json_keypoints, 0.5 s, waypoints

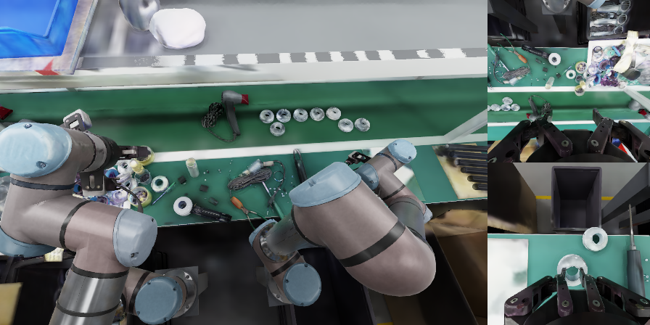R 341 -546 79, 0 0 -100, 0 100 0, 32. L 375 271 407, 44 3 -90, 0 100 3, 87. Camera 73 -3 968, 41 -8 -91, -9 -99 5
{"right": {"points": [340.7, -545.8, 198.8, 340.8, -571.9, 78.9, 340.8, -520.0, 78.8]}, "left": {"points": [322.6, 267.7, 515.2, 375.5, 324.1, 409.0, 375.2, 217.2, 405.9]}}

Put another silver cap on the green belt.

{"right": {"points": [514.3, -458.8, 200.2, 514.4, -468.8, 80.2, 514.3, -448.8, 80.2]}}
